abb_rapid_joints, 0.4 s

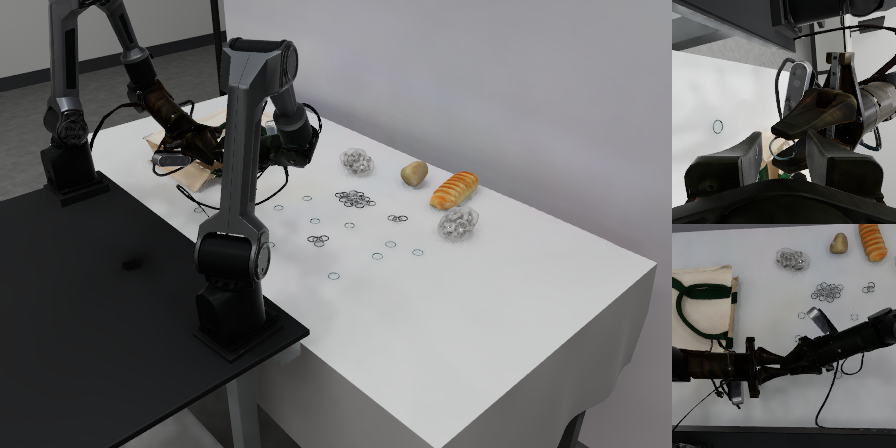R joints 28 120 -55 94 64 -46, 210 72 165, -25 89 -37, 9 40 91, 35. L joints -4 104 -23 -94 64 -25, 209 89 163, 12 -92 -37, -96 -20 18, 21. Camera -383 -967 727, 56 64 -52, 75 -66 0
T_ROB_R: MoveAbsJ [27.6,120.0,-54.9,94.3,63.6,-46.5], vmax, fine, tool0;
T_ROB_R: g_MoveTo 34.5;
T_ROB_L: MoveAbsJ [-4.3,104.4,-22.8,-94.2,63.9,-25.5], vmax, fine, tool0;
T_ROB_L: g_MoveTo 21.5;

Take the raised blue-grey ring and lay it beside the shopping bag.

T_ROB_R: MoveAbsJ [23.5,118.9,-53.8,90.8,65.3,-46.4], vmax, fine, tool0;
T_ROB_R: g_MoveTo 37.1;
T_ROB_L: MoveAbsJ [-0.7,103.4,-24.0,-88.1,64.0,-26.9], vmax, fine, tool0;
T_ROB_L: g_MoveTo 10.5;
